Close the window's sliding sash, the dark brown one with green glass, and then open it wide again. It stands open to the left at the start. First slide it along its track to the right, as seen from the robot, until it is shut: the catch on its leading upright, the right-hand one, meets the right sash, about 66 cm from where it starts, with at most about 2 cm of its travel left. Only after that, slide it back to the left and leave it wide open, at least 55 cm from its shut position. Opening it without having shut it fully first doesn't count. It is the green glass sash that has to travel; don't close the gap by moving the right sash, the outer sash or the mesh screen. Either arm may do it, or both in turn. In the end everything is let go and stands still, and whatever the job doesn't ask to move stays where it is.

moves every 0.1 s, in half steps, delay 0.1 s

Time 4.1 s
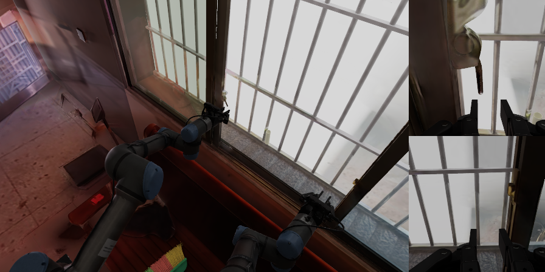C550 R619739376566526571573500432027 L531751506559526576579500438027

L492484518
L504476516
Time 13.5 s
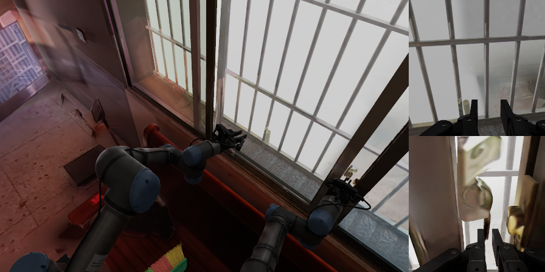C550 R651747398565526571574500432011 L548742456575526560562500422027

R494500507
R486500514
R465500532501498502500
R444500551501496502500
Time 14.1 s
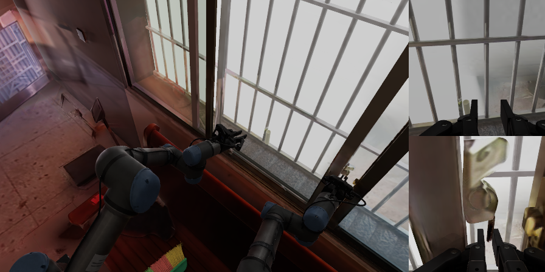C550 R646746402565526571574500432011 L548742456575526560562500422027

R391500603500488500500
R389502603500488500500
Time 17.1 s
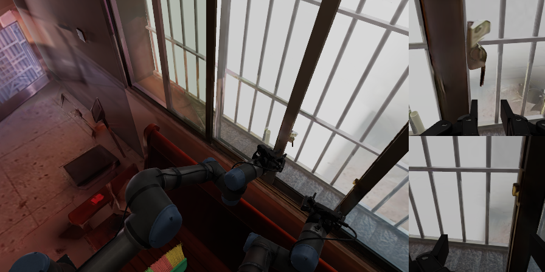C550 R620739372555526579582500443087 L590743428576526560562500421027

R494502502 L515508490
R494502502 L509508495
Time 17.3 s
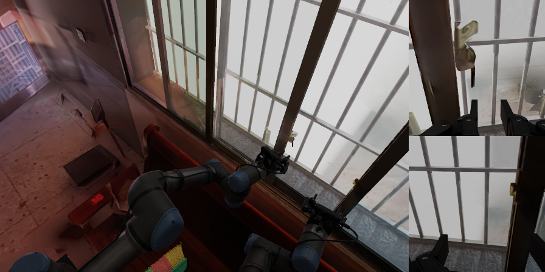C550 R620739372555526579582500443087 L593743427576526560562500421027

R495502504 L502508499
R497504503 L502506499
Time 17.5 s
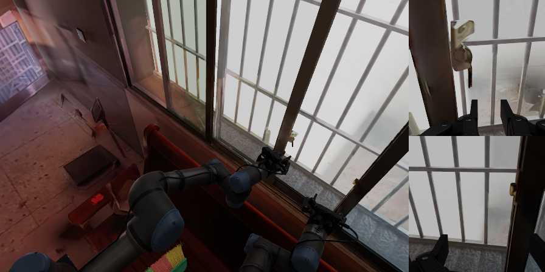C550 R620739372555526579582500443087 L593743426576526560562500421027

R497504503
R499504503
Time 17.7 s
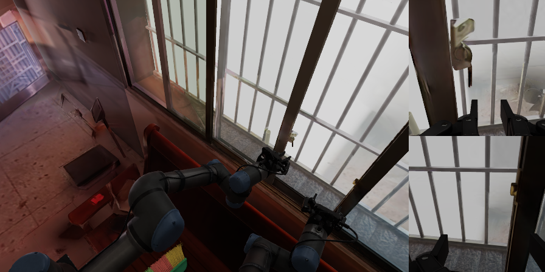C550 R620739372555526580582500443087 L594744427576526559562500421027

hold
hold
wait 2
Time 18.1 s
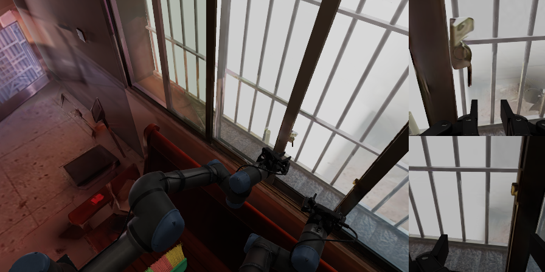C550 R620739372555526580583500444087 L594744426576526559562500421027

hold
hold
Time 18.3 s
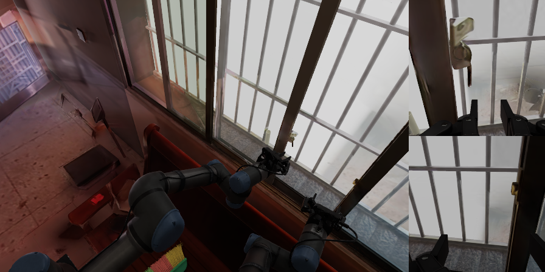C550 R620740372554526580583500444087 L594744426576526559562500421027

hold
L505506509
L513512517
L525522531
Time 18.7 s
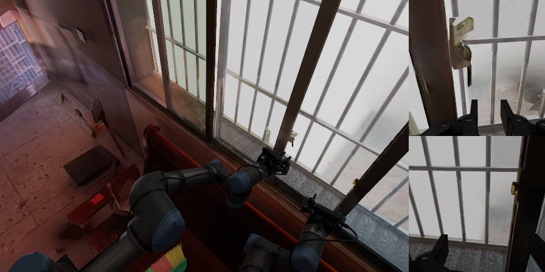C550 R620740372554526580583500444087 L594745427576526559562500421027

L533530543
L538528545
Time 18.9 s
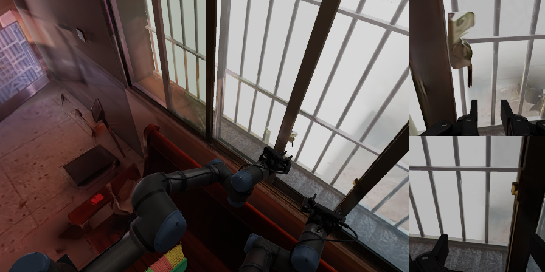C550 R620740372554526580583500444087 L597747430576526559562499421027

L537524542
L522516530
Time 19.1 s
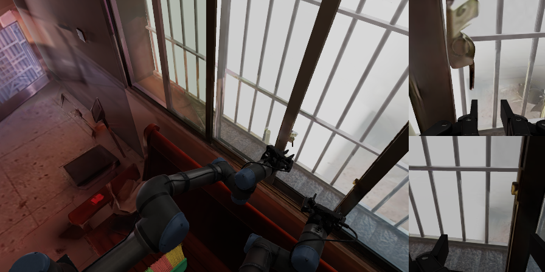C550 R620740372554526580583500444087 L601749434576526559562499421027

L509512524
L490506525
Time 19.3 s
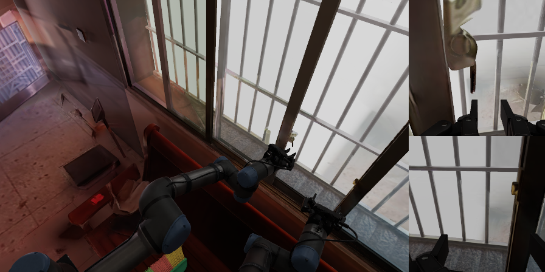C550 R620740372554526580583500444087 L603751436576526559562499421027

L481500530
L463496544
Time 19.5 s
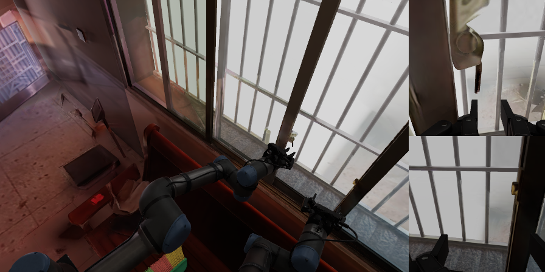C550 R620740372554526580583500444087 L602752438576526559562499421027

L454484554500496500500
L429480584502492499500
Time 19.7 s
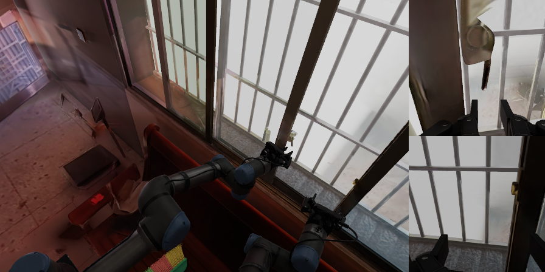C550 R620740372554526580583500444087 L599752441576526559561499421027

L414476602502490499500
L402478609502490499500
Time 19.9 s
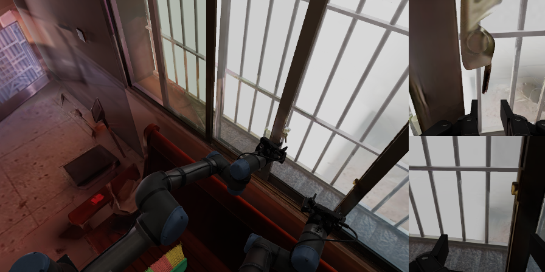C550 R620740372554526580583500444087 L593751448575526561563499422027

L394478612500488500500
L392482611500488500500
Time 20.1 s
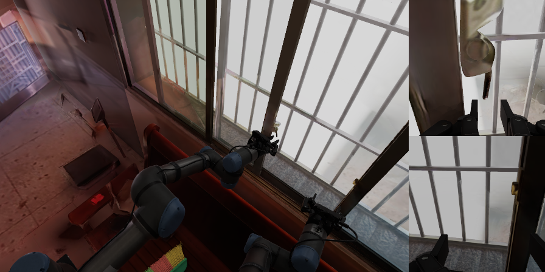C550 R620740372554526580583500444087 L585750458573527563565500424027

L391482609502488499500
L391484609502488499500
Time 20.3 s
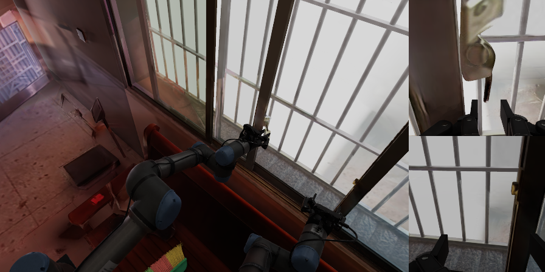C550 R620740372554526580583500444087 L575749467571527566568499427027

L390484607502488499500
L392484606500490500500
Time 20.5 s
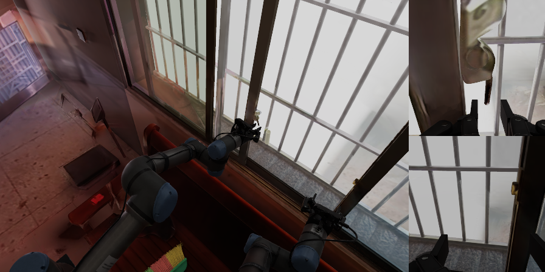C550 R620740372554526580583500444087 L566749477568527568571500429027

L392484604502490499500
L408484590502490499500
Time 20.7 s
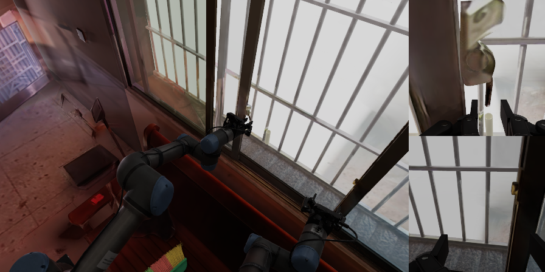C550 R620740372554526580583500444087 L556748486566527570573500432027

L422486576502492499500
L449488551
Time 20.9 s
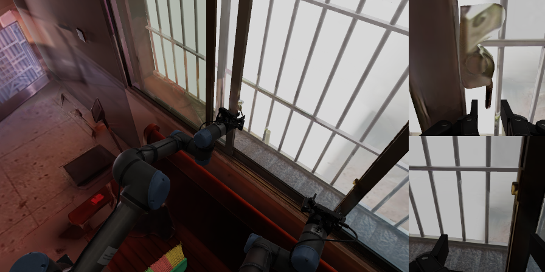C550 R620740372554526580583500444087 L548748494564526572575500434027

L464488535500496500500
L481488518
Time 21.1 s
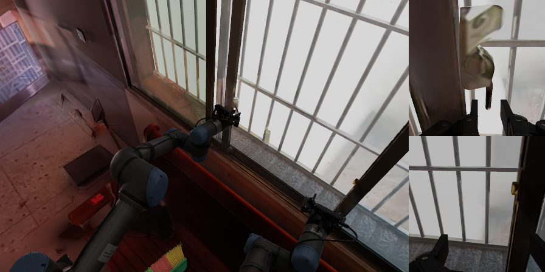C550 R620740372554526580583500444087 L544748498563527573576500435027

L490490508
L495490504
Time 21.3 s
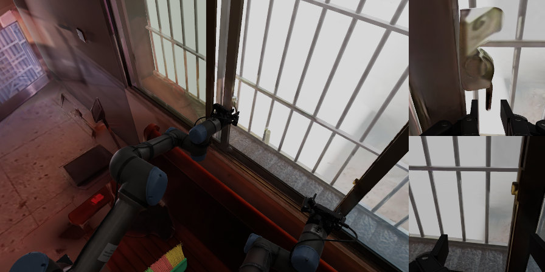C550 R620740372554526580583500444087 L543747499562527573576500435027

L495490504
L495492504
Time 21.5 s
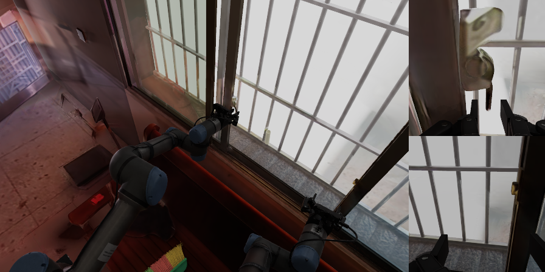C550 R620740372554526580583500444087 L543747499562527573576500435027

L495492504
L495494504
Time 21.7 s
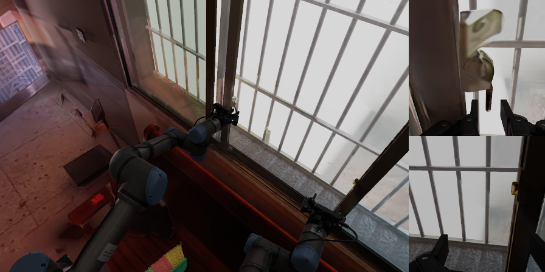C550 R620740372554526580583500444087 L543747499562527573576500435027

L495494504
L497494503
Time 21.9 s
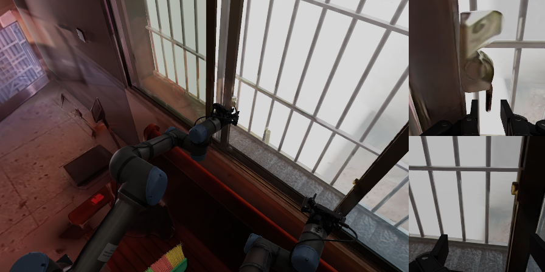C550 R620740372554526580583500444087 L543747499562527574576500435027

L499496503
hold
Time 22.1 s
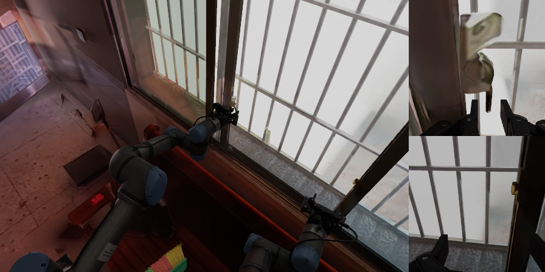C550 R620740372554526580583500444087 L542747499562527574576500436027

hold
L491496493
L485496482
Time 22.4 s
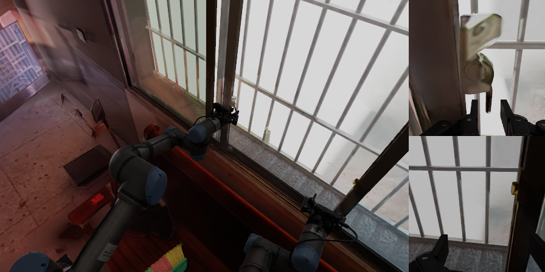C550 R620740372554526580583500444087 L542746499562526574576500436027

L466492461
L457492448
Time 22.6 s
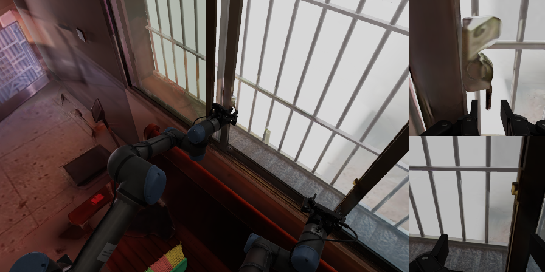C550 R620740372554526580583500444087 L540746498562526574577500436027

L448488434500502500512
L447486428500502500512
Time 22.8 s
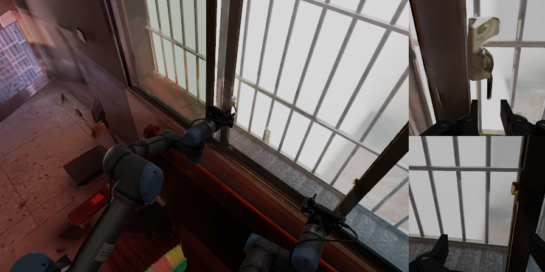C550 R620740372554526580583500444087 L536745493562526574577500436027

L434482416500502500537
L424478405500500500526
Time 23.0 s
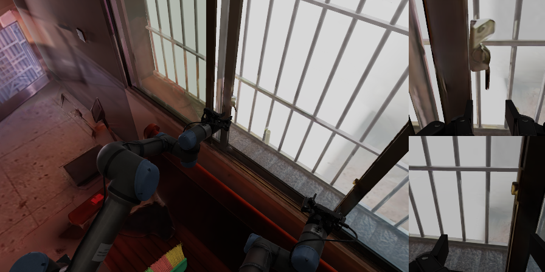C550 R620740372554526580583500444087 L530743486562526574577500436038

L425478406500500500540
L434480416500500500532
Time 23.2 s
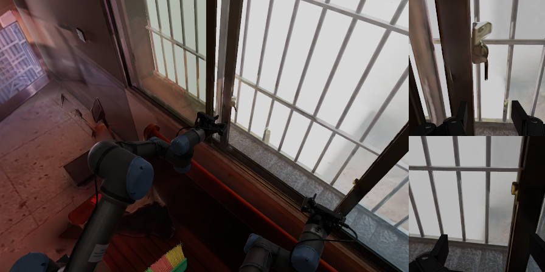C550 R620740372554526580583500444087 L523741478562526574577500436056

L457488441500502500526
L473492461500502500514
